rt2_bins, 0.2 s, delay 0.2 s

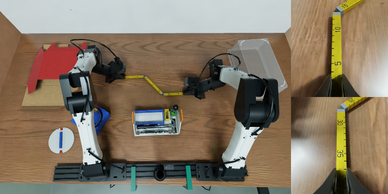R 374 -136 19, -2 75 -67, 100 4 2, 12. L 471 186 17, 3 -74 -67, -100 -4 0, 12. Camera 32 53 820, 37 2 -93, 0 -100 -2

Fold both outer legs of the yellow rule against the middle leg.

0 127 144 128 128 128 126 255 131 111 128 128 128 128 255
